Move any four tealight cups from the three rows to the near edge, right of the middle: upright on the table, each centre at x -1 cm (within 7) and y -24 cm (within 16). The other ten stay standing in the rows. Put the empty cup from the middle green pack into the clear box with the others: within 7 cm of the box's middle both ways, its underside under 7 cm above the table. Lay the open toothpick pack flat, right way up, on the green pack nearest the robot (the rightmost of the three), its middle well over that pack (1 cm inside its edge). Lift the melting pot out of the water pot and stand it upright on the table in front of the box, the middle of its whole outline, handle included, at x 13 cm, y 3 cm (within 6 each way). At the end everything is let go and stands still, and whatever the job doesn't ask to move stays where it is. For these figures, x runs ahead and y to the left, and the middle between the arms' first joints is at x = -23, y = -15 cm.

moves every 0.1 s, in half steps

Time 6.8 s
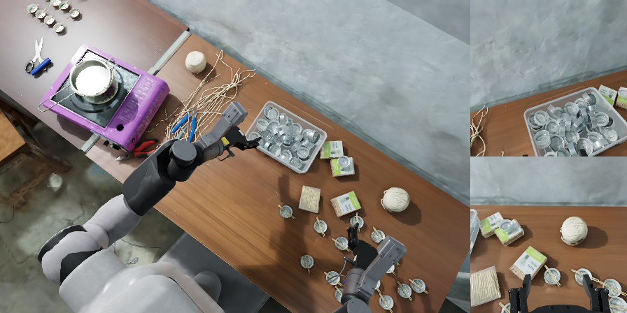C574 R591722259545559567582502443070e515714157 L511719334564558550561500421071e408711257

L478494503
L456490507
L424482515
L402478518500498503500
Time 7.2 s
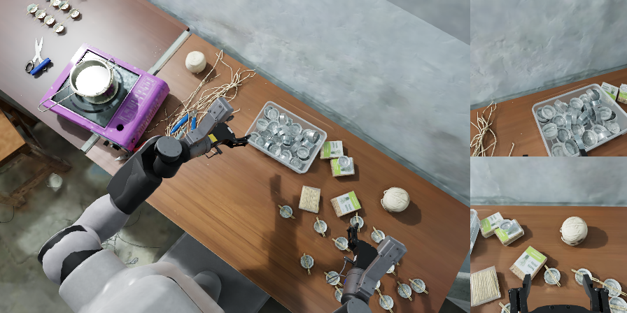C574 R591722259545559567582502443070e515714157 L501716336565558549561499421071e399708256

L383474525
L374472523498498504500e394436490
L367474526e391422482
L365476528502498506500
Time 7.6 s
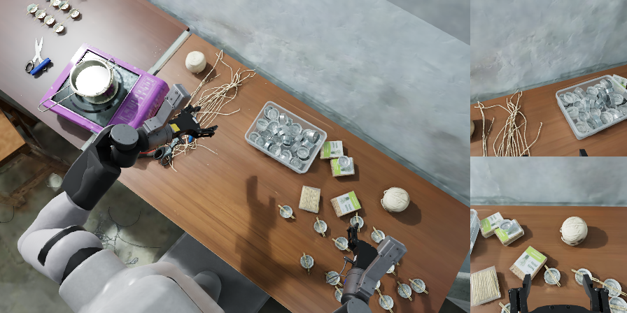C574 R591722259545559567582502443070e515714157 L476710340564559549561499421071e381696252

L364482523499498506495
L364484523499498506495
L360490524499496506500
L361492523499496506500
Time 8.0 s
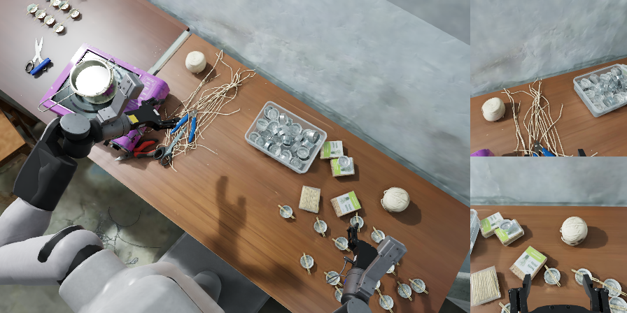C574 R591722259545559567582502443070e515714157 L451706344564560548561499421066e369683243

L360494524
L360496524501496502500
L359500522
L359504519500494500500
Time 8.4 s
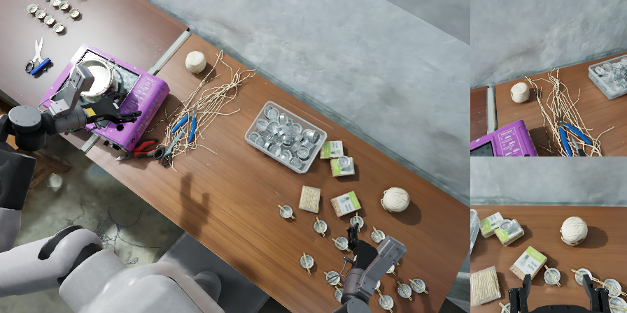C574 R591722259545559567582502443070e515714157 L424705348563560549561500421066e365674237

L362504520
L361506518
L362508520500496500495
L364510519502496499495
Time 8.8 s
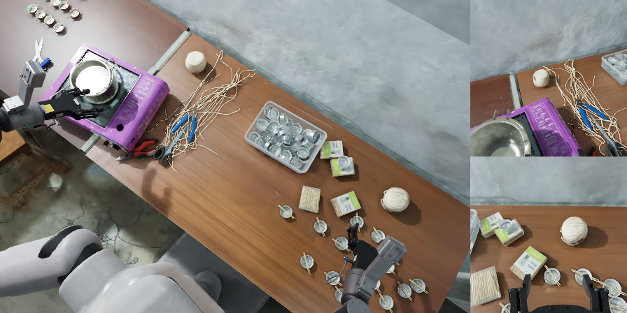C574 R591722259545559567582502443070e515714157 L397706352564559550562500422063e363669237

L365512518
L365512518500496500500e482462537
L384510516e482458540
L402514511498496501500
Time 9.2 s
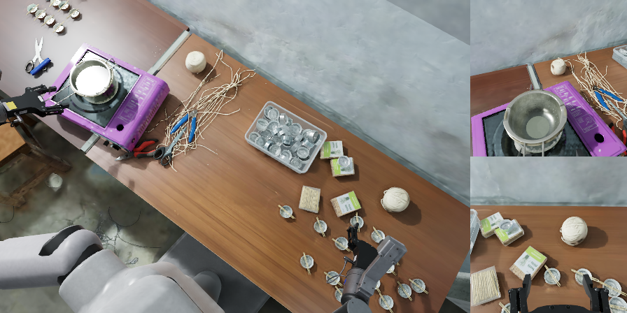C574 R591722259545559567582502443070e515714157 L373707355563558552563501422062e360663244

L431510507
L455506505
L481500504e495480513
L494500502e495482506
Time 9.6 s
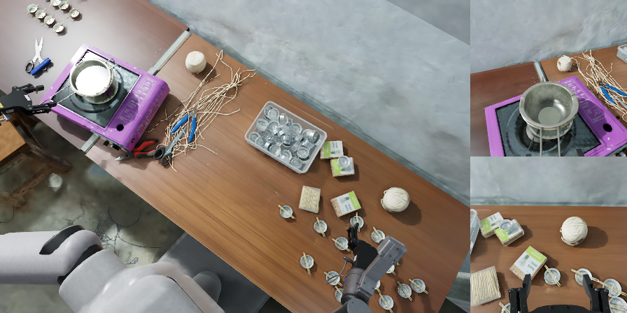C574 R591722259545559567582502443070e515714157 L365708356563557552564500423062e359661248

L496504498
hold
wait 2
L505504507505500494500
L511506512511500487500
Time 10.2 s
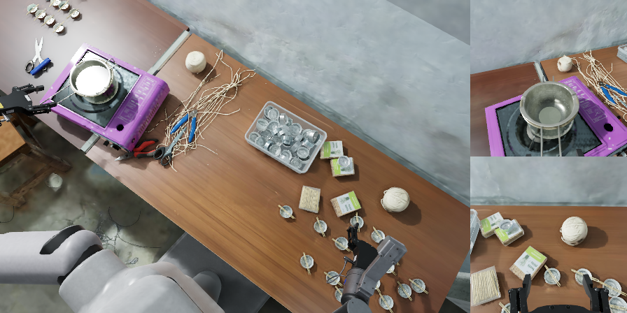C574 R591722259545559567582502443070e515714157 L365709357564555554564501423062e359662249

L522512517513500481500
L528514522518500477500e509524516
L528516522518500477500e508520519
L523522518512500482500
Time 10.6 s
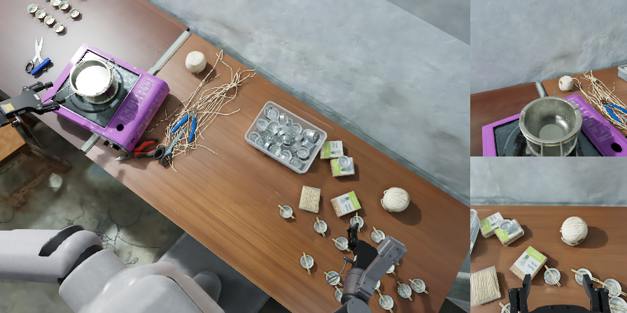C574 R591722259545559567582502443070e515714157 L370711361571538559564500423062e361667252

L523522518508500487500
L523522518505500494500
L517520513
L510520507e498492514
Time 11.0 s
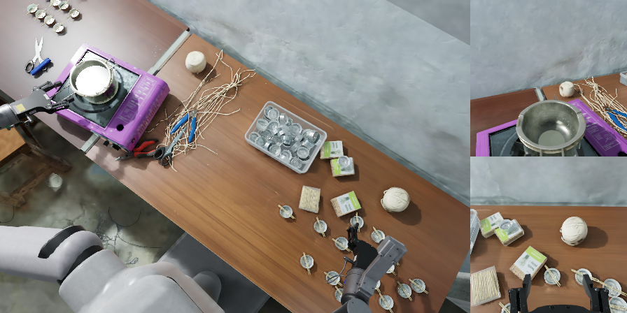C574 R591722259545559567582502443070e515714157 L374715364573532561564500423062e363671255

L505514504500500500460e495488511
L500512497497502502460
L499504498498500501466
L502500499500500500480
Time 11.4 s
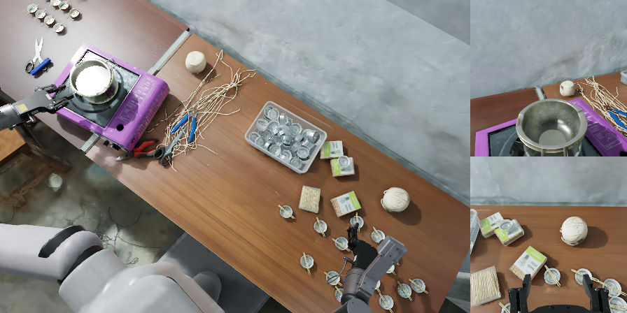C574 R591722259545559567582502443070e515714157 L374716364572533561564500423036e363669256

L502500499500500500480
L502502499500500500480
L502494499505500494490
L502486499511500487490
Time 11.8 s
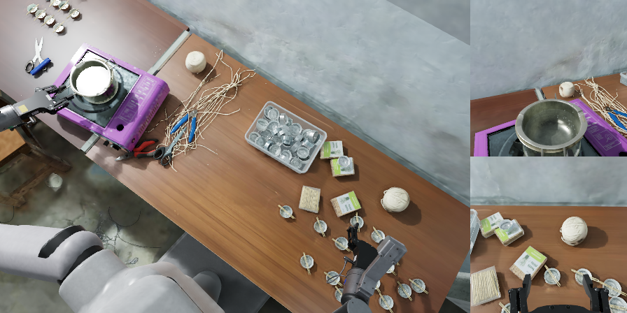C574 R591722259545559567582502443070e515714157 L374716364573530561564500423036e363670256

L500456503507500490490
L499430506
L501414504e479448481
L501416502e479446481
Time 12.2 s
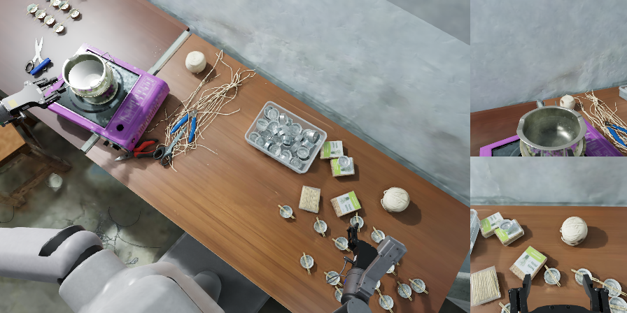C574 R591722259545559567582502443070e515714157 L374704364574526562564499423036e361666253

L503434500
L503442500
L501464502
L500482503
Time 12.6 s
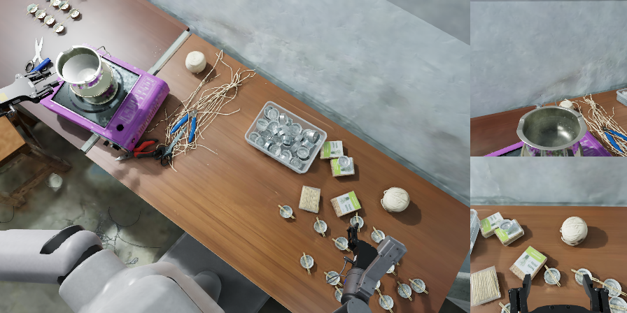C574 R591722259545559567582502443070e515714157 L374696364574527561564500423036e359660251

L501490504
L501490504
L502490503
L502490503
L501494502
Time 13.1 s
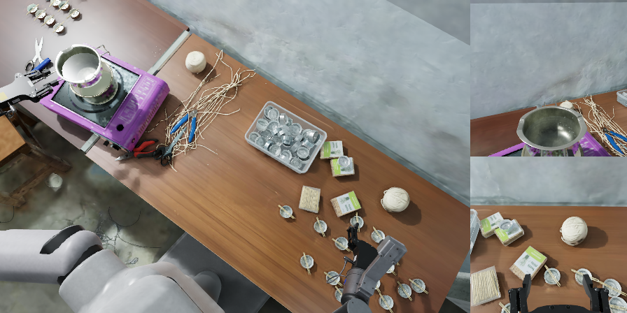C574 R591722259545559567582502443070e515714157 L374695364574527562564500423036e359660251

hold
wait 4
L520498490500504500490
L540498481500508500490
L564500469500514500490
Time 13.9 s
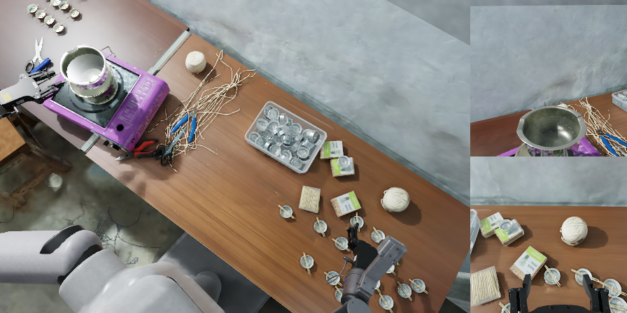C574 R591722259545559567582502443070e515714157 L380694362577526559561500421036e359660249

L578502461500516500490
L596502451500518497490
L608504445499522498490
L613510441500524500490
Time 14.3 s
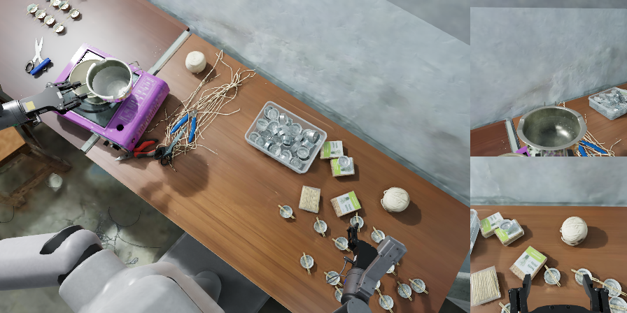C574 R591722259545559567582502443070e515714157 L399694352584524548550500413036e359660242

L611512443500522500490e506516474
L611520443499522498490e508522480
L611520445500522497490
L613528444500524497490
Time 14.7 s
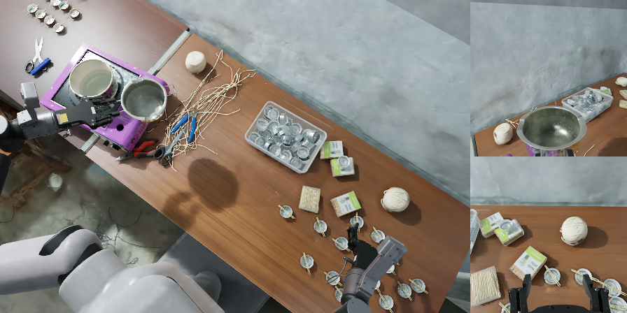C574 R591722259545559567582502443070e515714157 L421698341591524535536500407036e360663239

L613534444500524497490
L611542445500524497490
L611544445500526497490
L611550445500524497490
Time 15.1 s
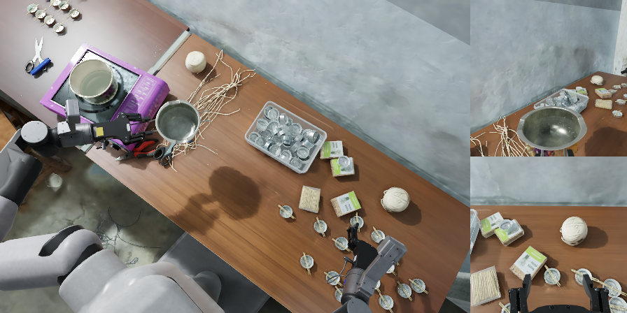C574 R591722259545559567582502443070e515714157 L443707331595522520520500402036e361667243

L609552447500524497490
L608552445499524498490
L608552445500524497490
L610552444499526496490
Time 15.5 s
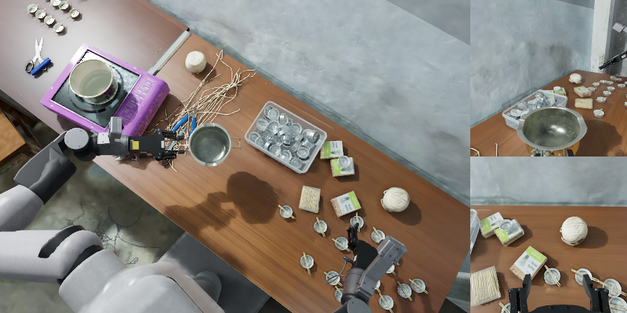C574 R591722259545559567582502443070e515714157 L465718320598521504504500400036e364673252

L606552446499524498490
L598552452500522497490e535554546
L594552453500520497490e545560539
L572554466500516497490
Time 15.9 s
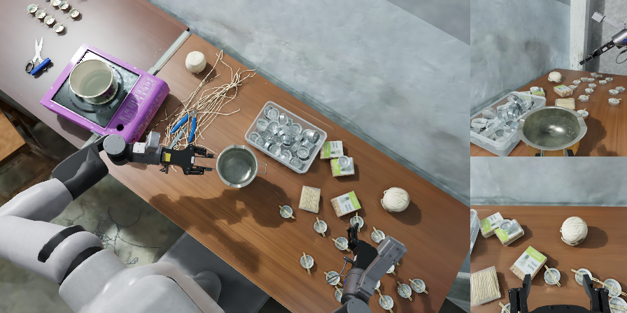C574 R591722259545559567582502443070e515714157 L483729310597520490489500401036e370682261

L551554478500512497490
L525556490
L509552496
L502540499
